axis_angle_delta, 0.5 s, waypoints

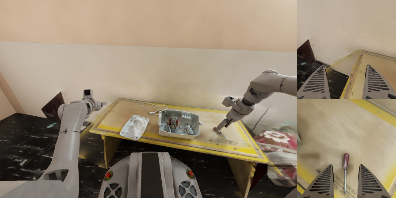R 337 -480 59, 25 11 -96, 41 -91 0, 77. L 492 372 151, 87 17 -46, 19 -98 0, 119. Base. Camera -246 25 607, 87 -3 -49, -2 -100 1

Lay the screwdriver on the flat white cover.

right position: 0.4 0.1 -1.1; rotation: -0.79 -0.57 -0.21 0.1; gripper: 7.9
left position: 0.0 0.0 0.0
base: 0.0 0.0 0.0
